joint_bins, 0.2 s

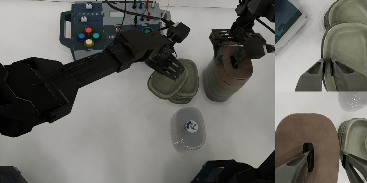R joints -8 23 4 1 83 170, 365 -340 152, -35 8 -93, -1 100 9, 48. L joints -51 36 -13 2 49 -9, 358 -140 117, 20 -21 -96, -68 -73 2, 7. Camera 4 -2 767, 39 -9 -92, -4 -100 8

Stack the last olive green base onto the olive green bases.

128 128 128 128 128 128 180 116 148 92 154 156 47 0
